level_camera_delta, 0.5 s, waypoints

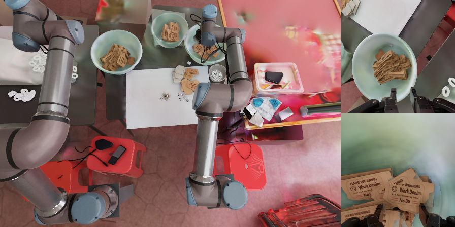R 257 1077 809, 10 99 8, -66 1 75, 60. L -411 797 613, 23 95 22, -72 32 -61, 25. Camera 1108, 4 95 30, 100 -4 0

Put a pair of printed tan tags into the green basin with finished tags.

R466359342499557510499 L500500500500500500500
